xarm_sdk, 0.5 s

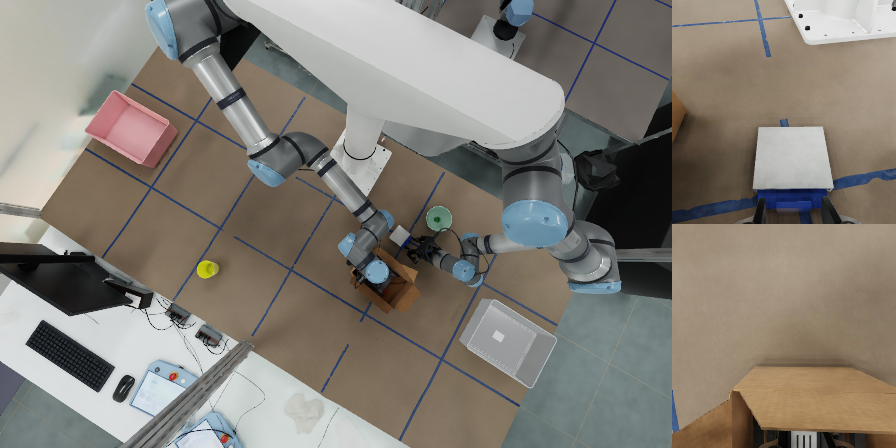R 417 292 110, 0 -1 -100, -98 18 0, 31. L 212 419 24, -11 -60 -79, -98 18 0, 51. Camera 445 151 1362, -10 -6 -99, -50 87 0
right.set_servo_cartesian([416.7, 291.8, 109.8, -179.9, -0.4, -100.6])
right.set_gripper_position(297)
left.set_servo_cartesian([211.9, 419.1, 24.2, -179.6, -37.8, -100.7])
left.set_gripper_position(499)

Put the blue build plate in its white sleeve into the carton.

right.set_servo_cartesian([414.6, 293.7, 91.4, -179.8, -0.1, -100.0])
right.set_gripper_position(416)
left.set_servo_cartesian([212.0, 418.1, 23.4, -179.6, -37.8, -100.7])
left.set_gripper_position(152)
